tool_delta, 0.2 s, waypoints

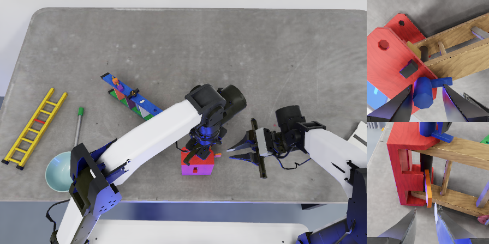R 139 759 244, -85 53 -5, -6 -1 100, 17. L 62 702 242, 7 100 -3, 62 -2 78, 27. Camera 839, 0 91 41, 100 0 0

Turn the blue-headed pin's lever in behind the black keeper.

R504500500501502500501 L500497497504509513501
